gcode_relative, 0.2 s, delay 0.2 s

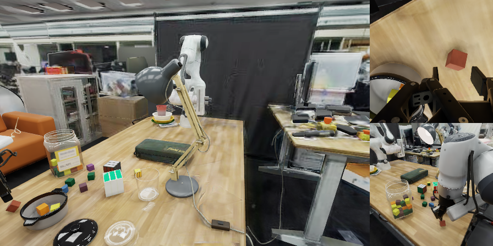R 302 286 72, 14 -9 -99, 25 97 -6, 48. Camera 144 -467 493, 84 46 -30, 48 -88 2

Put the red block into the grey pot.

G91 G1 X-0.9 Y2.1 Z-4.9 A0.0 B-1.5 C-4.7 S48.4
